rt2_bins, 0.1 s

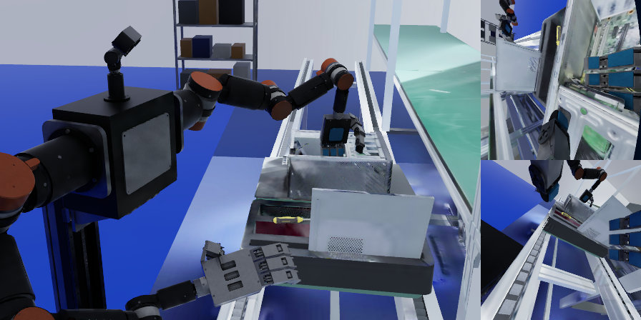R 483 -95 223, -32 72 -62, -95 -25 20, 123, tips -101 -39 148, -152 -185 136, -123 -203 134, -94 -219 133. L 571 726 255, 50 -77 -39, -61 0 -79, 54, tips -102 61 138, -109 130 141, -81 145 139, -50 153 133. Base. Head 26 43. Camera 957 -1181 935, -38 86 -34, 91 40 0

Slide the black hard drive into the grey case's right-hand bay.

0 128 128 128 128 128 128 30 128 128 128 128 128 128 128 128 128 128 128 128 128 128 128 128 128 128 161 128 128 128 128 128 128 128 128 128 128 128 128 128 128 128 128 128
